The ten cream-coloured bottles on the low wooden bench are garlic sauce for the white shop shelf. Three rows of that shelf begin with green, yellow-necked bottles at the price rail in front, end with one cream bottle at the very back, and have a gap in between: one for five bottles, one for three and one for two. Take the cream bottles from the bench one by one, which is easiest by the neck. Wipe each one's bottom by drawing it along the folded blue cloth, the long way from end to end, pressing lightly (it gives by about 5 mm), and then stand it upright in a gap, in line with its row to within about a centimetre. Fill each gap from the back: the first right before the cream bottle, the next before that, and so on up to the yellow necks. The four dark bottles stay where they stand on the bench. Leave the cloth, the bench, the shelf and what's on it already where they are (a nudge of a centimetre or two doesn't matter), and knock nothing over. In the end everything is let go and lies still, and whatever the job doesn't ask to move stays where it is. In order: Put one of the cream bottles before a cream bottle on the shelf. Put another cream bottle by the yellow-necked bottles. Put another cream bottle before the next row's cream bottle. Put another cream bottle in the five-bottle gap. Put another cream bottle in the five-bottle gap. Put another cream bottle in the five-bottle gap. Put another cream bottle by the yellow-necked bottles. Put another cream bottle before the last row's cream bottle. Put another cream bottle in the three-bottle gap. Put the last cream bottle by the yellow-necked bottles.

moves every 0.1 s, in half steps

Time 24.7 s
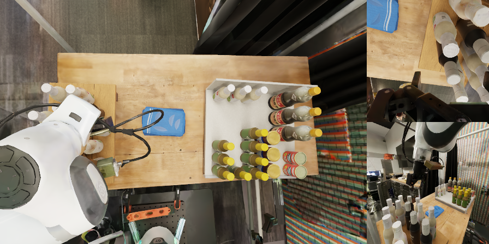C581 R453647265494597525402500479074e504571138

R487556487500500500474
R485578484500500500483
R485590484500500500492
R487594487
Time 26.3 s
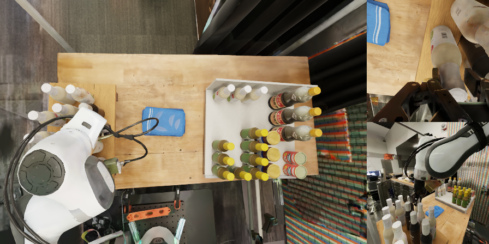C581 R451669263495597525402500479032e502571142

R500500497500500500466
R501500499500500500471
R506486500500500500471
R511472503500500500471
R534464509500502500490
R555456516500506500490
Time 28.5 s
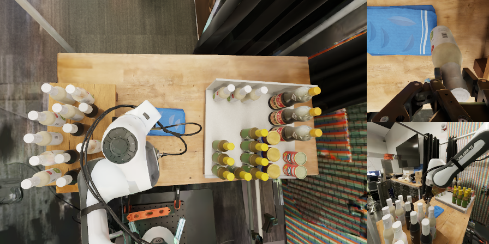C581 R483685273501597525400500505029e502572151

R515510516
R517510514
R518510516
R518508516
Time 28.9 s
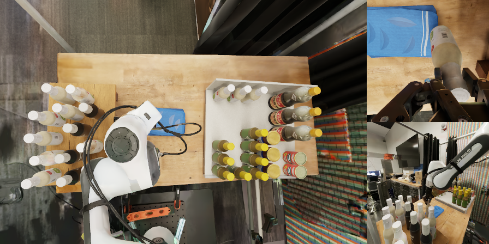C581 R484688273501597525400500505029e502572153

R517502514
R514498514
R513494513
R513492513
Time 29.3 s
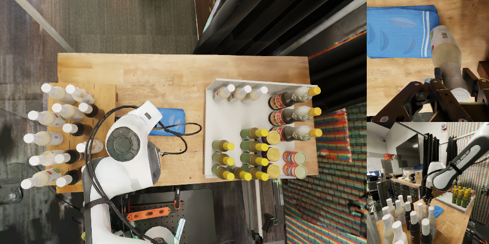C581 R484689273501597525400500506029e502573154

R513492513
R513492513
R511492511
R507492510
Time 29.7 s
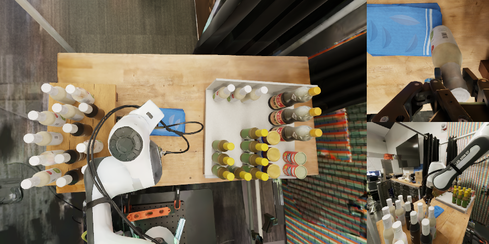C581 R486689274501597526400500504029e502573154

R501494507
R497494506
R496496504
hold
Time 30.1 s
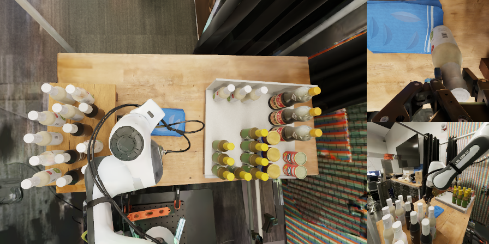C581 R486688275501596527400500504029e502573154

hold
hold
R497502497
R497502497
R497502497
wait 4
R499512499
R500522500
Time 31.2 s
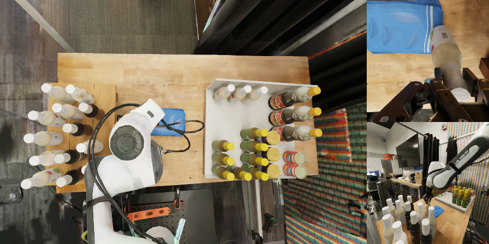C581 R486688275501596526400500504029e502573155

R513526499499500501490
R523526500
R549516502
R574512501
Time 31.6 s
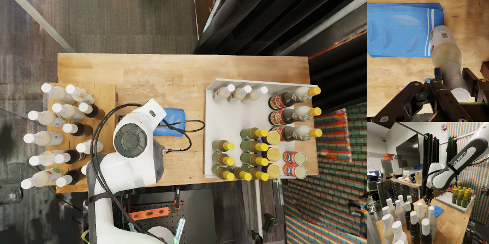C581 R487691275500597525400499504029e502573156

R595512499
R602512495
R603512491
R599512487
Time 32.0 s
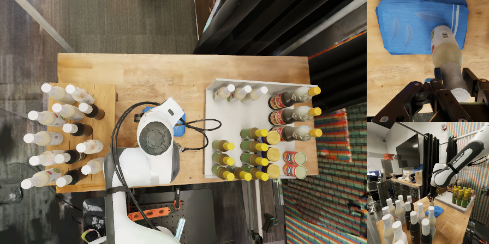C581 R501691276500597525400499504029e504573156

R596512484
R595512482
R595512482
R596512481
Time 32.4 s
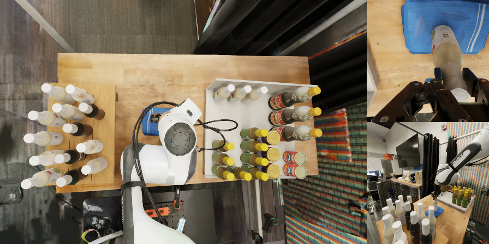C581 R512691276500597525400499504029e505573156

R593512481
R592512482
R576506484
R562500486
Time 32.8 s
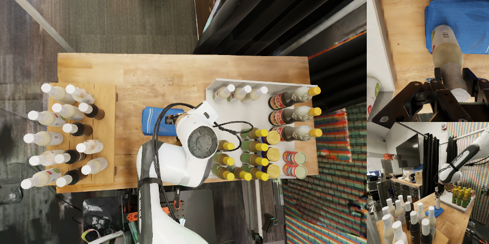C581 R525690274500597526400499504029e507573156

R552476488
R548452492
R554432492
R559416492
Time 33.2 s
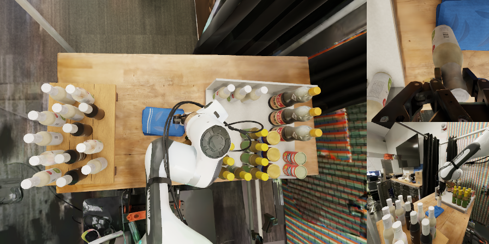C581 R531686275500597526400499504029e508573154

R569414491
R575416488
R581424488
R582428489
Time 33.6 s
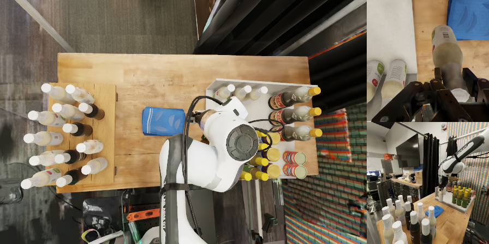C581 R541674275499596526400498504029e510572150

R586434491
R588436492
R586436494
R585434495
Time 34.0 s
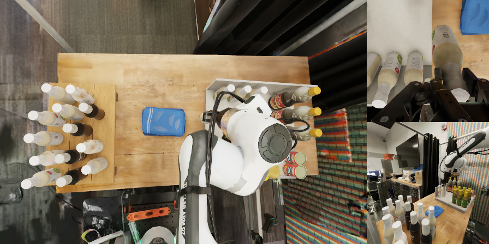C581 R552664275499596527400498504029e511572149

R582432495499500499490
R581432496
R581432499
R581434502
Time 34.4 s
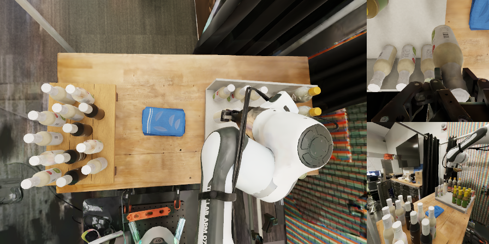C581 R561655274499596527400498503029e512572148

R581434505
R582436506499500499490
R583436508
R586438508
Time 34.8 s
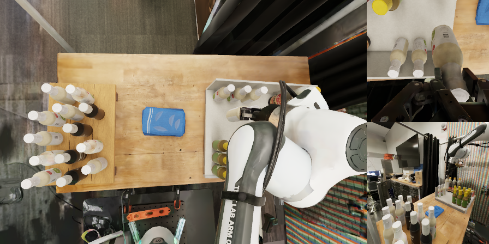C581 R571643275498596528400498502029e513573151

R590440506
R593442506
R582458506
R569474505496504499490
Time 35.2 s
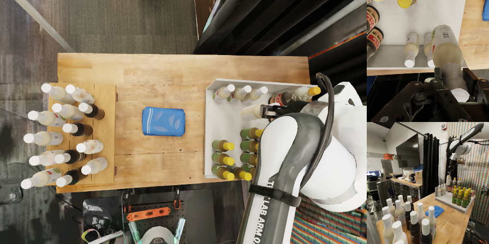C581 R581634275498596528400498501029e515574156

R555488505494504497490
R545496503496504499490
R544496502
R542494497
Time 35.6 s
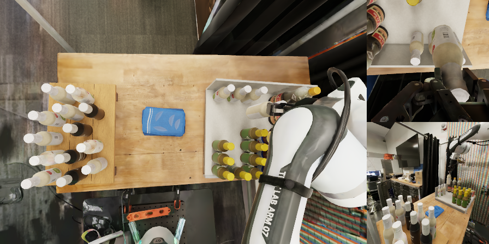C581 R584633276498596527400498501029e515575160

R542494495
R537494495
R531496495
R525498495
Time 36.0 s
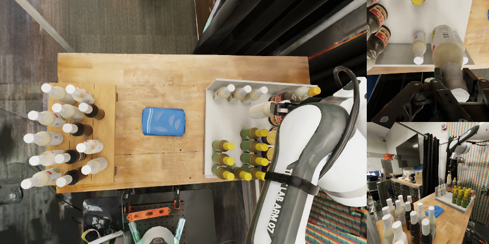C581 R586632276498596527400498501029e516575161

R525500495
R524500493
R521500493
R514500497
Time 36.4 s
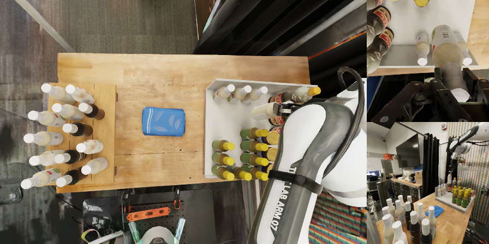C581 R589632276499597526400498502029e516576162

R507500499
hold
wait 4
R503516506
R510534513
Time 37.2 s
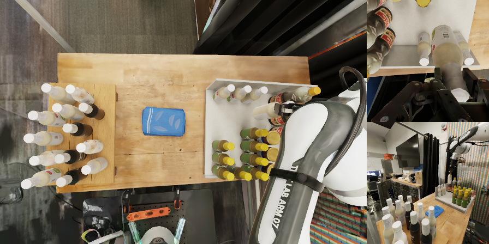C581 R589633276499597526400498503029e516576163

R517558520
R524576524
R531586529
R531592529503500494490
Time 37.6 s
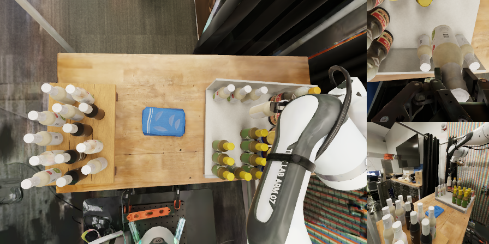C581 R591642279497597524400497503029e517578168

R530592527503500494490
R525592526504502496490
R524590524504502496490
R522590523506500497490
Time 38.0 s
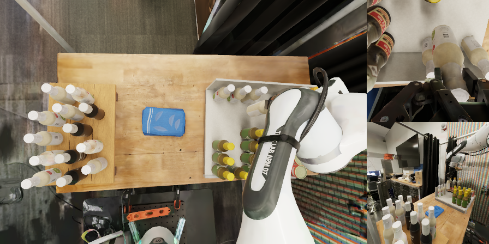C581 R594654282498597524400497503029e518580174

R521590521506500497490
R520590520507500496490
R518588519506500494490
R517588517504500496490
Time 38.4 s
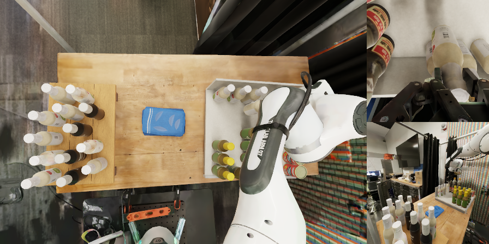C581 R597667285498597524400497503029e519584180

R513578513
R510570510504500496490
R507554507504500496490
R503540503507500496490
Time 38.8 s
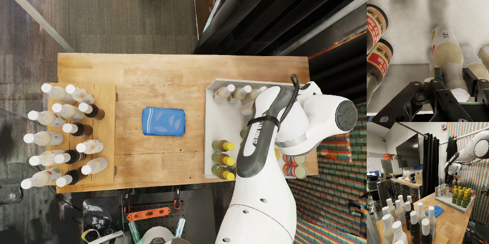C581 R599679287498597523400497503029e521587185

R501524501507500496490
R499512499506500497490
R500504497506500497490
R499502499506500497490
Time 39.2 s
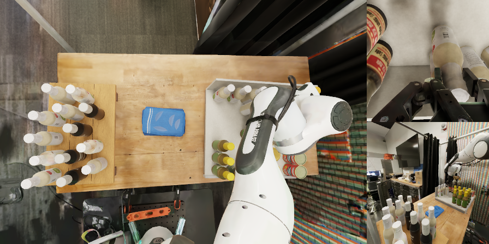C581 R599681287498597524400497503029e521588186

R499502499506500497490
R499502499504500496490
R496502496
R494500494
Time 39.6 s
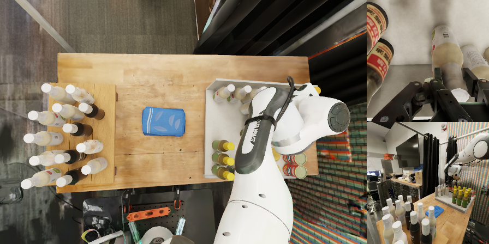C581 R600682288500597525400499504029e521588186

R493496493
R496494493
R497500494
R501508496
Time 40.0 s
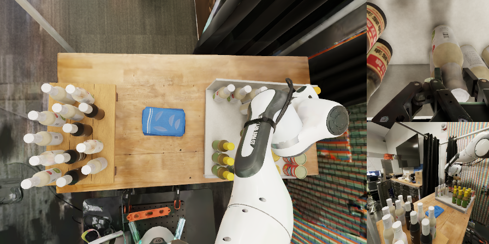C581 R599682287500596526400499503029e521587185

R503512497
R503512500
R503508500499500499523
R503506503500500500523
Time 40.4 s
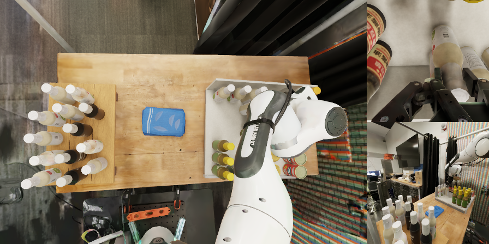C581 R599682287500596526400499503033e521587184

R503504503500500500523
R503504500497500500517
R503488500497500500508
R501470501
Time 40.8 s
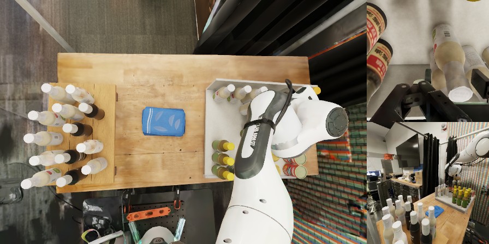C581 R599681287500596527400499503053e521586184

R501448501
R501432499
R497426494494500503500
R497424491493502504500
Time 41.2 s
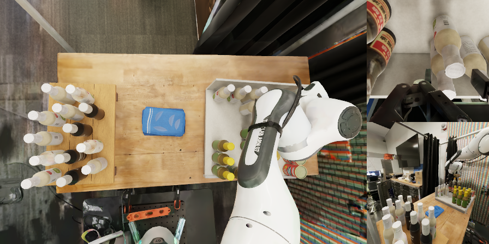C581 R599671288501596530400500502052e520585181

R499450490491504503500
R501474490491504503500
R501496490490504501500
R503508492489504503500
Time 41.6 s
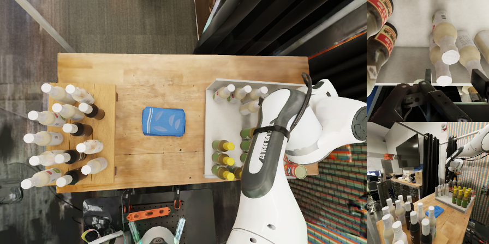C581 R599665288501595530400500502052e520583179

R503510492489504503500
R501510493489504503500
R506508497491504503500
R506506503494502500500
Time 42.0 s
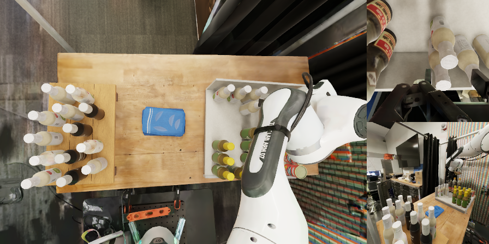C581 R598666286499596527400498503052e520584179

R504506504
R501504504
hold
hold
